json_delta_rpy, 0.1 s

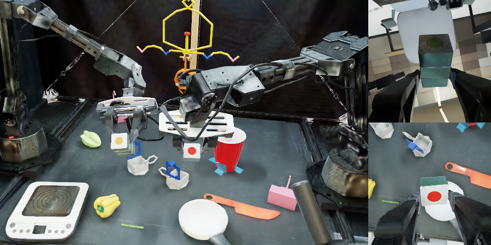R -156 -50 197, 49 9 -86, 15 -99 -2, 36. L -133 118 195, -89 -11 -43, 4 -99 17, 36. Camera -808 -98 618, 88 9 -47, 12 -99 4

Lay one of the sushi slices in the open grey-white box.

{"right": {"position": {"x": 10.9, "y": 3.3, "z": -2.3}, "rotation": {"roll": -0.1, "pitch": 1.8, "yaw": -1.4}, "grip": 0.00}, "left": {"position": {"x": -2.9, "y": 12.9, "z": 4.3}, "rotation": {"roll": -0.9, "pitch": -0.6, "yaw": -0.5}, "grip": 0.00}}
